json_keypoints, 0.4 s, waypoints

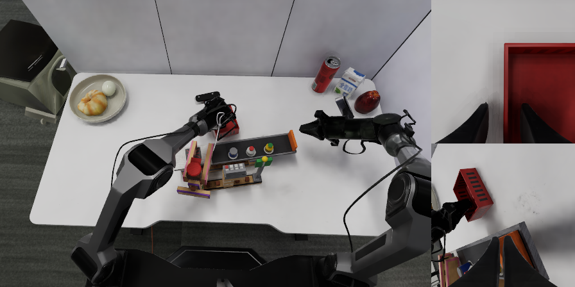R 393 -248 138, 31 70 -64, -26 -59 -77, 0. L 454 40 31, 31 12 -94, 32 -95 -2, 24. Camera 2 0 859, 42 3 -91, 4 -100 -1
{"right": {"points": [355.2, -332.3, 214.8, 395.3, -242.4, 145.6, 390.2, -254.1, 130.2]}, "left": {"points": [416.0, 24.9, 144.4, 460.8, 18.8, 31.1, 446.7, 60.3, 31.8]}}

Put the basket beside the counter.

{"right": {"points": [355.4, -332.5, 214.7, 395.7, -242.4, 145.7, 390.4, -254.5, 129.9]}, "left": {"points": [419.9, 28.1, 142.8, 461.8, 32.2, 30.0, 455.3, 51.1, 30.0]}}
